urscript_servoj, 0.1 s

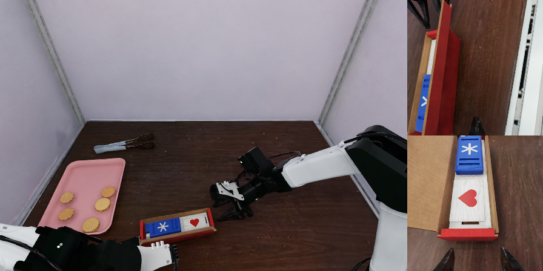R joints 42 108 55 -4 -44 -48, 221 -48 48, -18 77 -61, 97 23 1, 46. L joints -91 69 33 -16 -25 1, 67 105 91, 41 -55 -72, -91 -23 -35, 0. Camera -161 -2 665, 77 0 -64, 0 -100 0
servoj([0.7293, 1.8798, 0.9542, -0.0739, -0.7707, -0.8413]) # right
rq_move(130) # right
servoj([-1.5799, 1.2008, 0.5677, -0.2863, -0.4368, 0.0146]) # left
rq_move(255) # left

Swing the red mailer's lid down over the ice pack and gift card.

servoj([0.6898, 1.9445, 0.8944, 0.1147, -0.8971, -0.8328]) # right
rq_move(129) # right
